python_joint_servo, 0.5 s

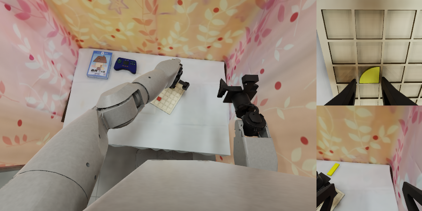R joints 31 -3 -3 126 -4 -27 0, 442 -248 351, 92 -1 -38, -1 -100 0, 89. L joints 41 2 -75 -33 -37 4 57, 573 -24 18, -2 0 -100, -85 52 2, 33. Torso joints -70. Base. Head 0 74. Camera 159 59 942, 28 0 -96, 1 -100 0
right.servo_j([0.544, -0.053, -0.054, 2.198, -0.066, -0.476, 0.009])
right.gripper.move(0.089)
left.servo_j([0.722, 0.038, -1.314, -0.571, -0.638, 0.067, 0.995])
left.gripper.move(0.033)
torso.move(-0.070)
base.move(0.000, 0.000, 0.000)
head.move(0.000, 1.286)

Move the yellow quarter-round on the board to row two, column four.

left.servo_j([0.723, 0.032, -1.316, -0.561, -0.638, 0.065, 0.991])
left.gripper.move(0.021)
head.move(0.000, 1.285)
